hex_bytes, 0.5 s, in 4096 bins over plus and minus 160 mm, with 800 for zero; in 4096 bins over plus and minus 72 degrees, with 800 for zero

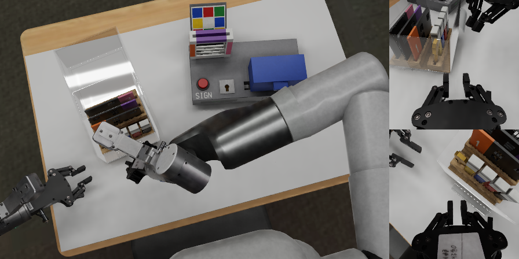R -137 964 175, -48 85 22, 43 1 90, 12. L -252 992 145, 77 34 54, 57 0 -82, 22. Camera 1058, 0 97 25, 100 0 0

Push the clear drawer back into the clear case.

A5EA649648008007FBD56800800800800800800AE0
